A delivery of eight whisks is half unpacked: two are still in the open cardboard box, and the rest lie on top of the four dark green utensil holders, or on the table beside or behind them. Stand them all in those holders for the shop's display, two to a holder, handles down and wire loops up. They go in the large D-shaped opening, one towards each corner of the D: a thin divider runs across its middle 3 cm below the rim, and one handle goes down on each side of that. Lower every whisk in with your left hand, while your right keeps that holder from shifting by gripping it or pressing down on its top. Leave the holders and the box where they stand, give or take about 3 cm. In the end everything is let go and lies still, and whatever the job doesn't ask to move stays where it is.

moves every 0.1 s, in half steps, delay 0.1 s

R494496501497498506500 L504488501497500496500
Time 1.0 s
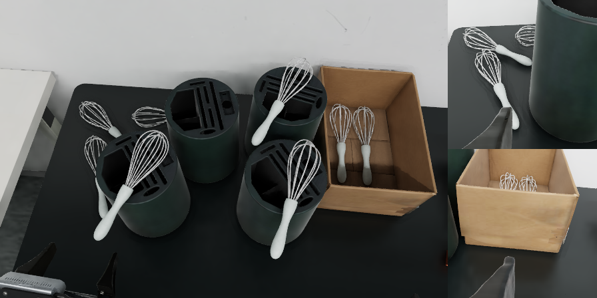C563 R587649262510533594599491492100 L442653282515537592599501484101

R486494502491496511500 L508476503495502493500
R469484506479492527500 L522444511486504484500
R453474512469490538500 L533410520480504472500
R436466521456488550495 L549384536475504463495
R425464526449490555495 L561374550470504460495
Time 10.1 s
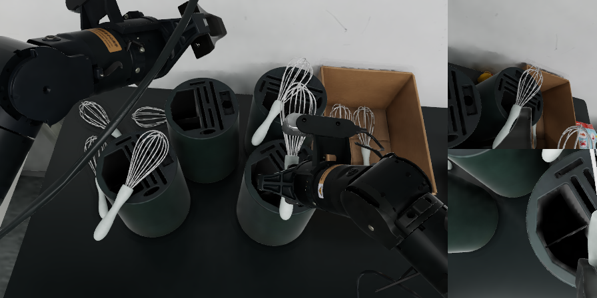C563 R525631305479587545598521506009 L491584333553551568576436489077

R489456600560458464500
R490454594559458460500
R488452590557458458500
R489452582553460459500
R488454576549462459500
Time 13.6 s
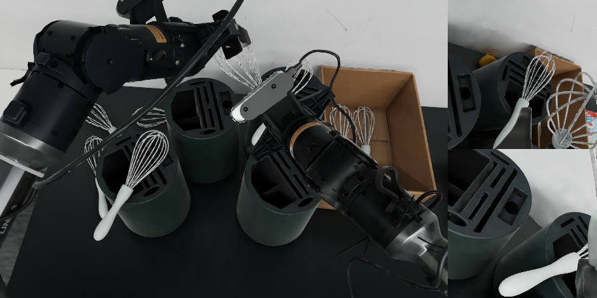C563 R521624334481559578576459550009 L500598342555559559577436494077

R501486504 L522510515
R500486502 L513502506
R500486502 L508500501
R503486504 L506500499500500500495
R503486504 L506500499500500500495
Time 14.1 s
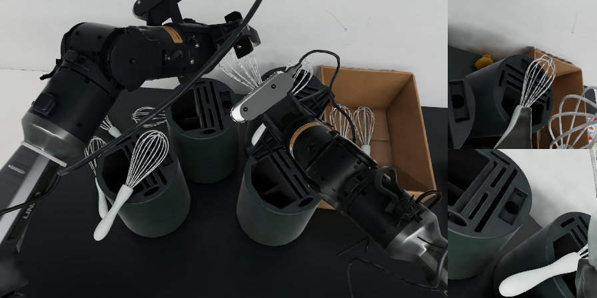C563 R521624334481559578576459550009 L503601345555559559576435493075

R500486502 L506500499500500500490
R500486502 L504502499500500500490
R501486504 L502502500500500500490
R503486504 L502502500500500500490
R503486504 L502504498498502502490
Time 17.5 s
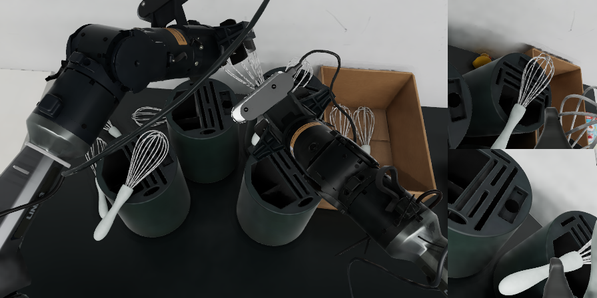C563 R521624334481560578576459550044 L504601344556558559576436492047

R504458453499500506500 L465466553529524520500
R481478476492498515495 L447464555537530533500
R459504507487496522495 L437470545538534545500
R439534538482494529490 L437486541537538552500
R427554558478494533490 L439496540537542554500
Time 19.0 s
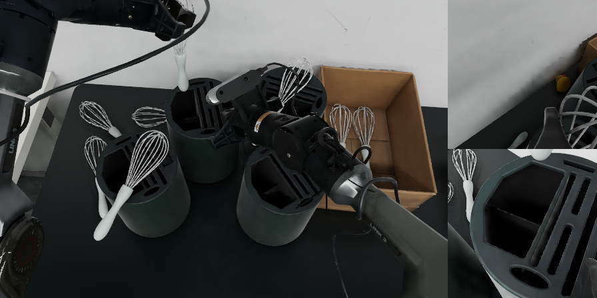C563 R501645343456566560581501558000 L483597360553562557574498433047

R505490507 L497508506
R505490509 L497508506
R505490509504502499505 L497506508
R505490509 L497506508
R505488507 L497506506
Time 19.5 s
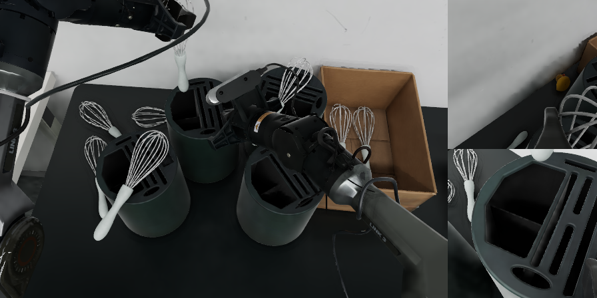C563 R501645343456567560581501558000 L483597360553563557574497433046

R505486507 L497506506
R505486507506500499500 L497506508
R505486507506500499500 L497506508
R505486507506500499500 L497504508
R505496509506500501500 L497506506
R507506509506500501500 L499506506500498500500
R507514509506500499500 L497512508
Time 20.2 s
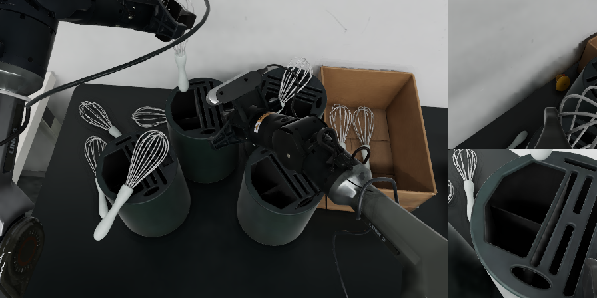C563 R501646343456566560581501558000 L483598360553563557574497433046

R507518509 L497518510
R507520507 L495522511
R507522505 L497524508
R508528501 L497526506
R510534497 L497530504
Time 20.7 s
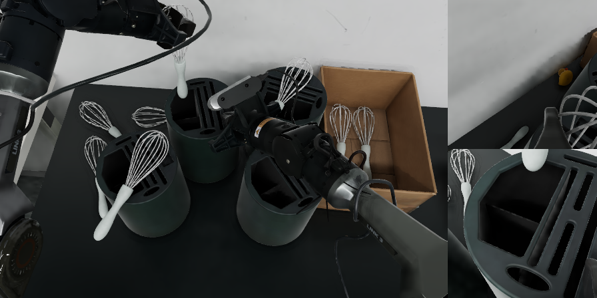C563 R501648344454563563581500558000 L482604360552564556575497434046

R511534494 L498544502
R511534494495500495500 L499556504
R511536492493500495500 L496570503504496497500
R511536492493500493500 L496580503504494497500
R511536492493500493500 L494586499504488497500
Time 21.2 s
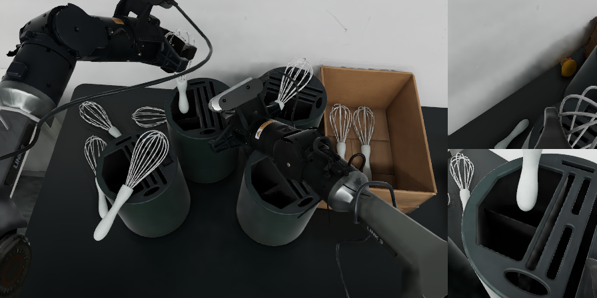C563 R501648344454561565582500558000 L482616359552565556575497434046

R511538492491500493500 L494586497506484497500
R511538490491500493500 L496580497506482499500
R511540490491500493500 L496572499506480499500
R511540490491500493500 L496560503506482499500
R511540490491500493500 L497550504504482499500
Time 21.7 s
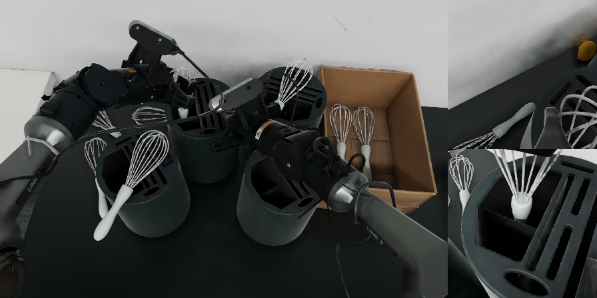C563 R501648344454560565582500558000 L481636357545565562582497443046

R511542490491498493500 L497536504504486499500
R511542490491498493500 L497528504504488499500
R511544490491498491500 L497522504502490498500
R513544490491500491500 L497518504500492498500
R513544490491500491500 L497514504500494500500
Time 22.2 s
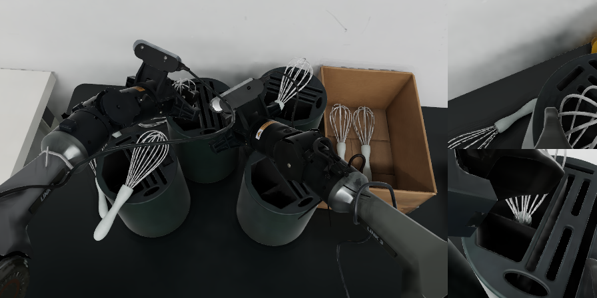C563 R501648344453560565582500558000 L481642356540563566586499449046

R513546488489500491500 L497512504
R513546488489498491500 L497512504500496500518
R513546488491498491500 L497512504500496500518
R511532490491498491500 L496514503500498500509
R509516493489500491500 L498514502
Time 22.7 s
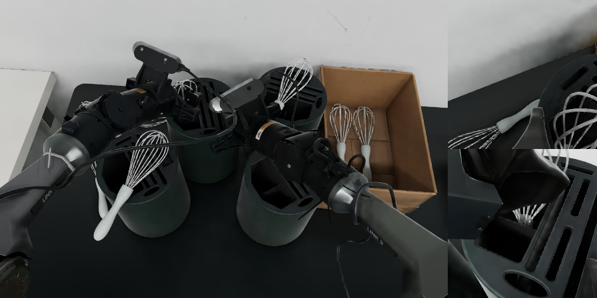C563 R501648344453559566582500558000 L480642357539562568587499451063

R507488495489500491500 L498512502
R508458497491500491500 L498510502
R506464499495498493500 L496512503
R504468503 L496512503
R505478505 L496510503
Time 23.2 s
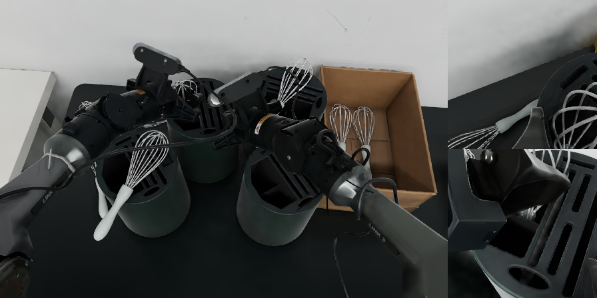C563 R501646343455566561582502558000 L481643357539562568587499451063

R505480507 L496510503
R505480507 L497510504
R505482507 L497510504
R505482507 L496510503
R505482507 L496510503
R505482507 L497510504
R505484507 L497510504
R505482507 L497510504
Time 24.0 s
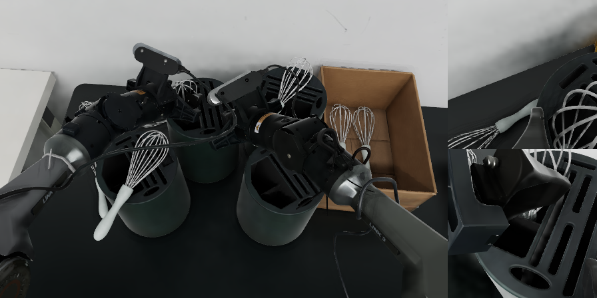C563 R501646343455566560582502558000 L481643357539562568587499451063

R505486505 L497510504
R507486505 L497510504
R505488505 L497510504
R505488505 L497510504
R507488505 L496508503
R505486505 L498508502
R505486505 L498506502
R505486505 L498506500
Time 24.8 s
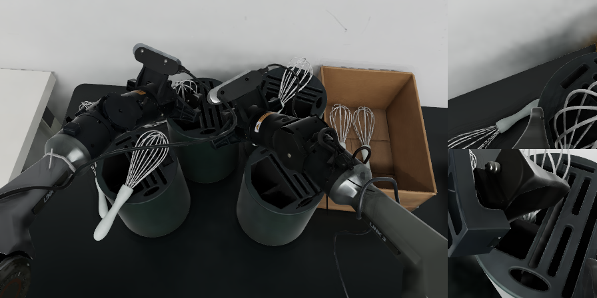C563 R501645343455566561582502558000 L481643357539562568587499451063

R505488505 L498504500
R505488505 L498504500
R504490503 L500504500
R504490503 L500504500
R504490503 L498504500
R504490503 L498504500
R504490503 L498504500
R504490503 L498504500
R502490502 L498504500
R500490502 L498504500
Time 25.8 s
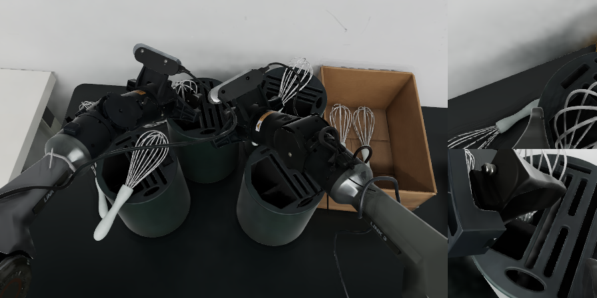C563 R502645344456566561581501558000 L481643357539562568587499451063

R500492500 L498504500
R500492500
R500494500
R500494500
R500494500
R500494500
R500494500
R500494500
R500494500
hold
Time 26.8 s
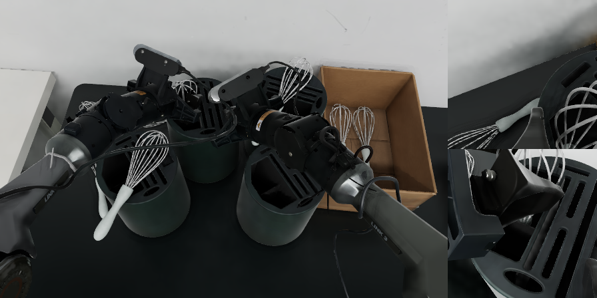C563 R502644344456565562581500558000 L481644357539563568587499451063

hold
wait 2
R500498500 L502492500
R500496500 L502486498
R500486500 L501458494500502498500
R502480498 L501430492
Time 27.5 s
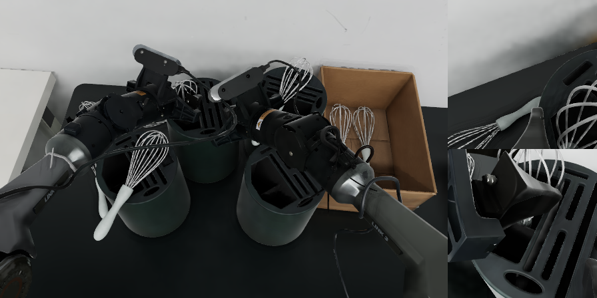C563 R502643344456565562581500558000 L480644357538563567588498452063

R509470493 L482388484508500501500
R515462488 L457360481513496506500
R540462468494504501500 L422358474520490515500
R562466453492504499500 L399366469523486525500
R593484427488506498500 L420422444506492529505
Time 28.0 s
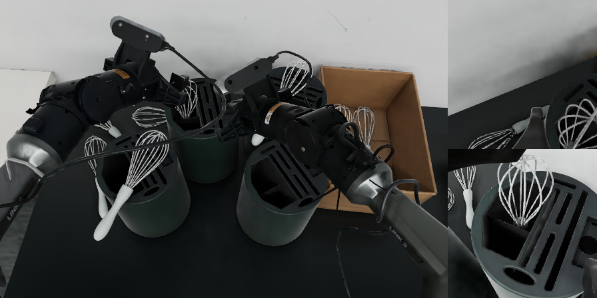C563 R507634340457565562582500558000 L471621353532560573589508454063

R613502410485508496500 L451472420486500532505
R624522399483510494500 L478516396469502526500
R624534397485510494500 L492538382460502521500
R614544402487510494500 L497548373456498516500
R603550410489510493500 L495552372453492512500
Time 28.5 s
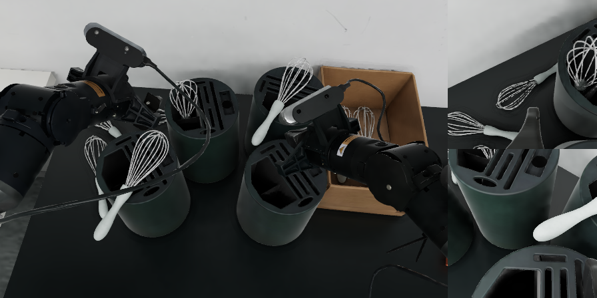C563 R531634322463572559585500553000 L465621337522574563586516452068

R567550439494508497500 L489548386459490509500
R538548465496506499500 L485542401465488509500
R512538486 L487528429477490507500
R503530496 L489516449484492504500
R500518500 L492504471492496503500
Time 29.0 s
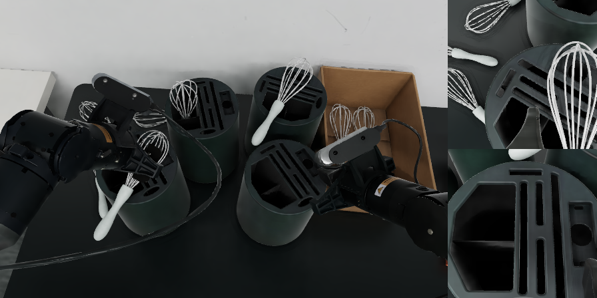C563 R543642312468575558587499550000 L464631317514589543588508454068

R500514500 L494498485
R500512498 L495494491
R500514498 L495494493
R498512498 L495494493
R498512498 L495494493
R498512498 L495494493
R498512498 L495494493
R498512498 L497494494
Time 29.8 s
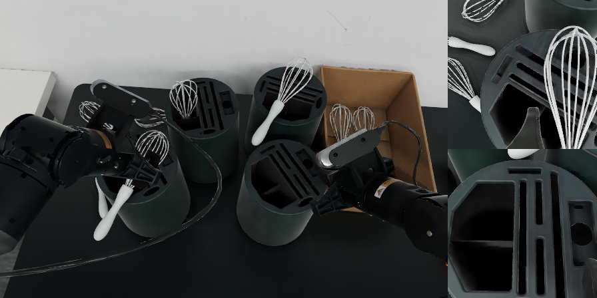C563 R543642312468575558587499550000 L464631315513590541589508455068

R498512498 L497498496
R498510498
R498508498
R498506500
R500506500
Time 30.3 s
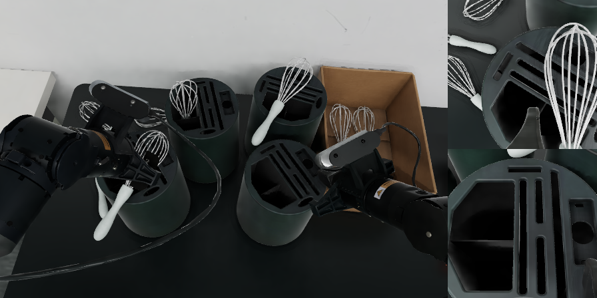C563 R543643312468574558587499549000 L464631314513590541589508455068

R500506500
R500506500
R500504500
R500504500
R500504500
R500504500
R500504500
R500504500
R500504500
hold
L511486505502500498500
L519474510501502494500
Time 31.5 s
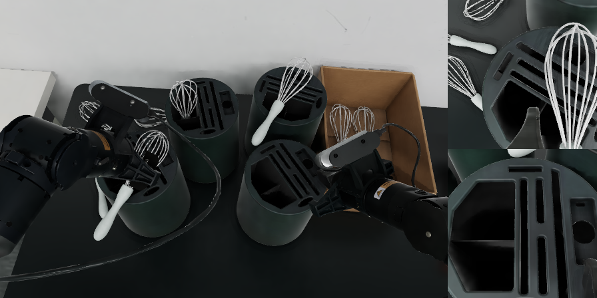C563 R543643311468575558587500549000 L464631314513590541589508455068

L534434532513504488500
L547404550522506485500
L542372557530506486500
L531354552535504489500
L517448538506502501500
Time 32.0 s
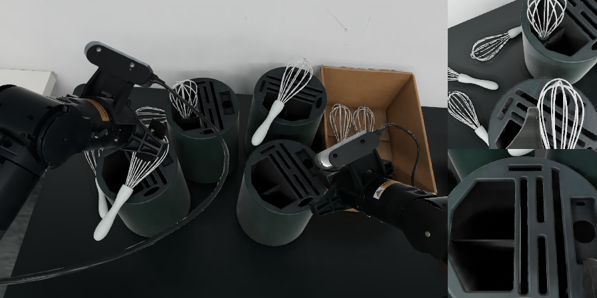C563 R543644311468575558587500549000 L470609323521580556589509455068

L508550527477500511500
L499636520456498520500
L496668515450498521500
L491656507458498518500
L490636501464498515500
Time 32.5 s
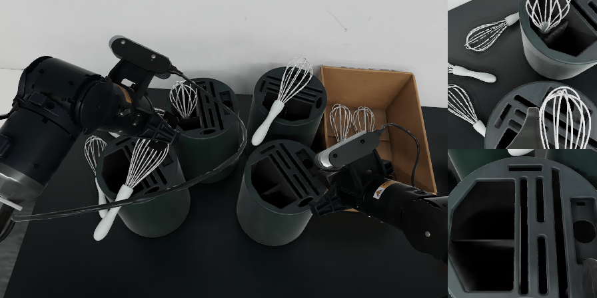C563 R543644311468575558587500549000 L471625326513591539588508453068

L490598503477498509500
L493572507485500506500
L495546509492500503500
L497532510
L497520510
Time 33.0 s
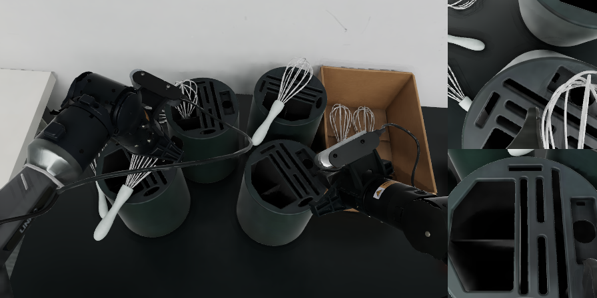C563 R543644311468575558587500549000 L469642324507597524588506453068

L497514510
L499510510500500500495
L499510508500500500495
L499510508500500500490
L499508508500500500490
